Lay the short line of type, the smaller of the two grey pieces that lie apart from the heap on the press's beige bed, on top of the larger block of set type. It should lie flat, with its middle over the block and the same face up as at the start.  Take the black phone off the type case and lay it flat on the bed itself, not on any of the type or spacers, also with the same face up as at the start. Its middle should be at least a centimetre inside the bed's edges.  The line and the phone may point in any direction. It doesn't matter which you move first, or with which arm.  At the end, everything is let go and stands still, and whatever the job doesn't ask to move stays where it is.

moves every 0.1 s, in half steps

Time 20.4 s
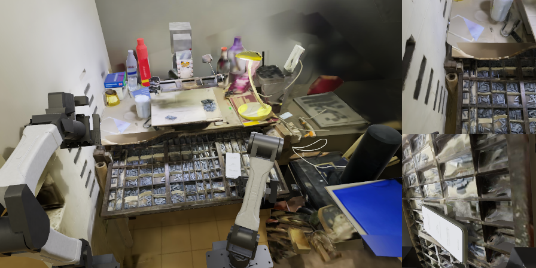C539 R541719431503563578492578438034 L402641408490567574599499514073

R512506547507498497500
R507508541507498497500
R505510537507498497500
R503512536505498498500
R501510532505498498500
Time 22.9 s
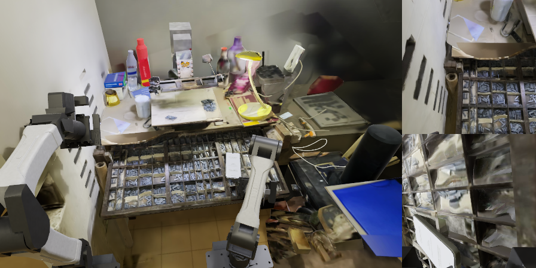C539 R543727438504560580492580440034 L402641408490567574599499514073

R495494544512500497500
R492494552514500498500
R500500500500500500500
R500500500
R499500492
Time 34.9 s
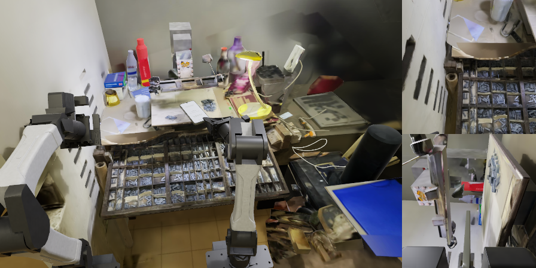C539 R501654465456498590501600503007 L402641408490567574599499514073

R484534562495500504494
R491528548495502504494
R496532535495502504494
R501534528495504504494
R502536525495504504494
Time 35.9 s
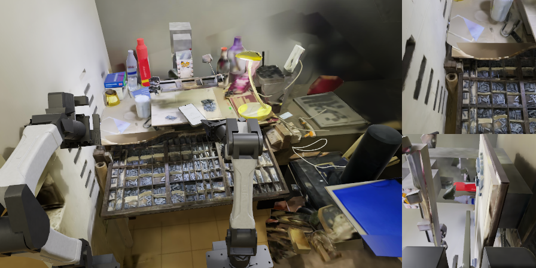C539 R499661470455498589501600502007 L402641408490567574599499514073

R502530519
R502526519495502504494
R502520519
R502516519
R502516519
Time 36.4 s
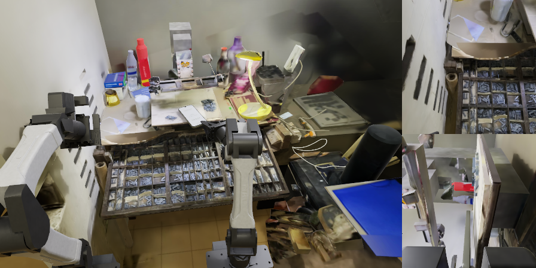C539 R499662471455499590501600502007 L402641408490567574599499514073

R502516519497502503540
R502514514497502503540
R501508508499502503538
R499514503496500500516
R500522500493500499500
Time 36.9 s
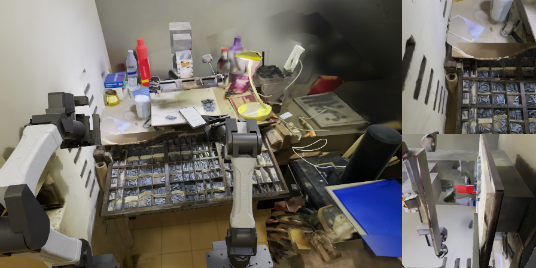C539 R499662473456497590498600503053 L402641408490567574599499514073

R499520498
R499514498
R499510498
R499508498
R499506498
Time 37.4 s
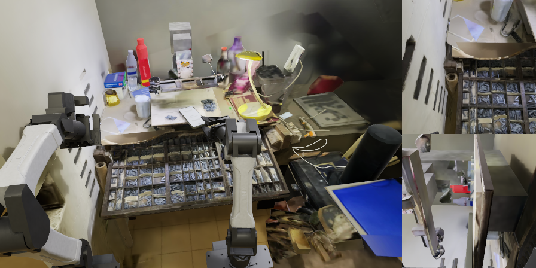C539 R499663473456498590498600501052 L402641408490567574599499514073

R499504498
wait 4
R504504489
R509506481
R514508468
R522506460
R524498455
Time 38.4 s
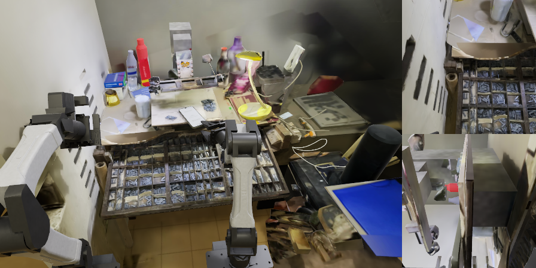C539 R499668469456501590499600498052 L402641408490567574599499514073

R530484454
R530472454507500501500
R526460456509498500500
R524464461509498500500
R520462465509498500500
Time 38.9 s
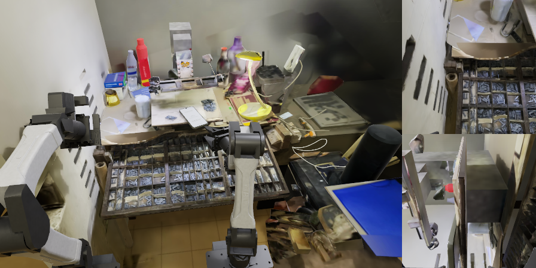C539 R503670462457502590499600497052 L402641408490567574599499514073

R517462469509498500500
R516462471507498501500
R516462473509498500500
R516462473509498500500
R515464474507498501500
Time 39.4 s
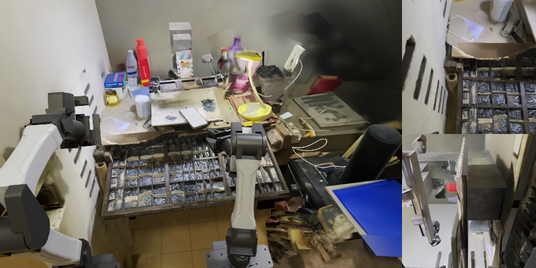C539 R505669459457502590499600497052 L402641408490567574599499514073

R513466479507498501500
R511464484509498500500
R510466487509498500500
R510466487507498501500
R510466487507498501500
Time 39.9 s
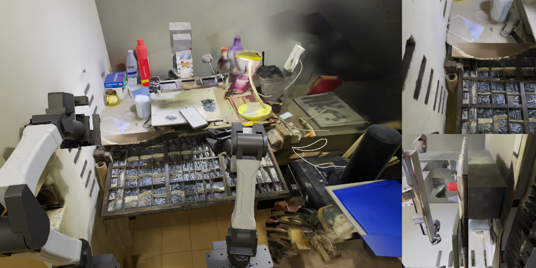C539 R505668458457502590499600498052 L402641408490567574599499514073

R510466487507498501500
R507472490506500499500
R502484495
R500496496
hold
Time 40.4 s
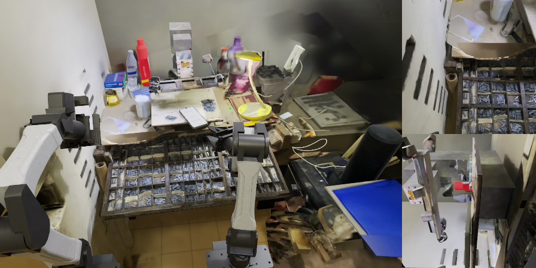C539 R506665456456499590499600501052 L402641408490567574599499514073

hold
hold
hold
hold
hold
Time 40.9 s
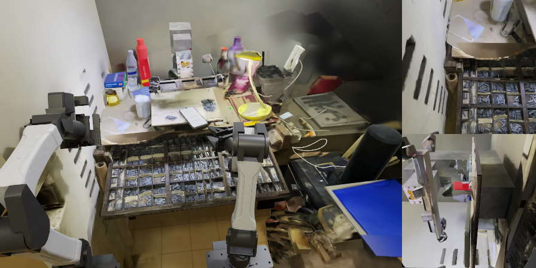C539 R506664456456499590499600501052 L402641408490567574599499514073

hold
hold
hold
hold
hold
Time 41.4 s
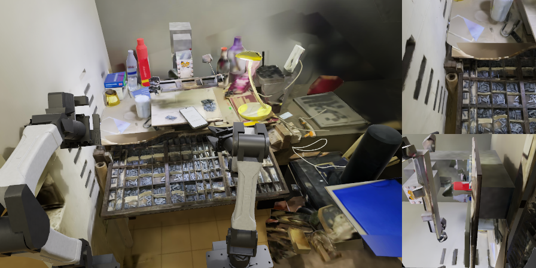C539 R506664456456499590499600501052 L402641408490567574599499514073

hold
hold
hold
hold
hold
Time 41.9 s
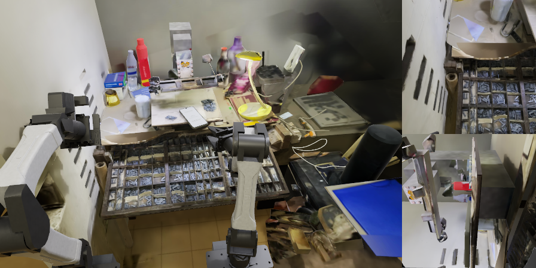C539 R506664456456499590499600501052 L402641408490567574599499514073

done
